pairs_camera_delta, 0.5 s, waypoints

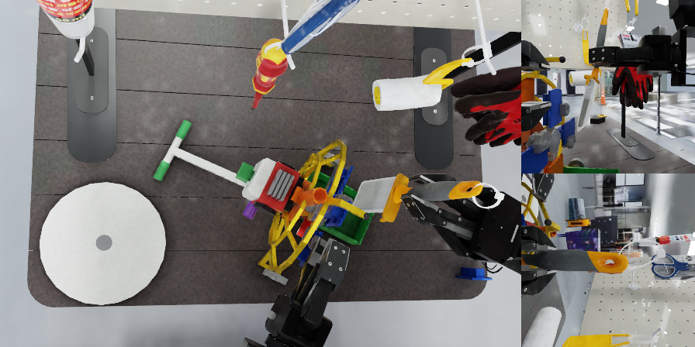R 192 22 645, -88 -46 -15, 43 -88 19, 20. L 87 97 669, 44 -88 18, -19 11 98, 36. Camera 856, 19 -11 -98

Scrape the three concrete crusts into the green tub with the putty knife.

R: position x=+2 y=-1 z=-1 rotation rx=+0.2 ry=-0.1 rz=+0.3 grip=-20 | L: position x=-38 y=+59 z=+63 rotation rx=-0.7 ry=-0.2 rz=+0.5 grip=+18
